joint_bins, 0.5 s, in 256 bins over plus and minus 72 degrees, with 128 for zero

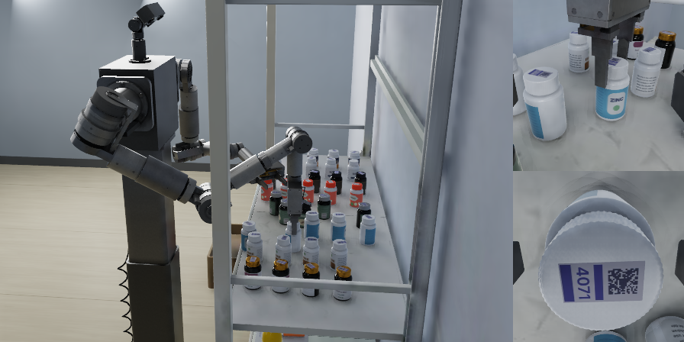R joints 148 -102 -100 -61 3 119 14, 510 -138 85, 1 0 -100, 6 -100 0, 67. L joints -87 -75 146 -118 -5 21 -2, 438 30 157, 52 -84 -13, -85 -53 1, 68. Camera 558 -1776 867, -10 93 -34, 99 10 0

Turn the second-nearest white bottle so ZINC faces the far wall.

127 130 125 130 132 125 130 211 128 128 128 128 128 128 128 218
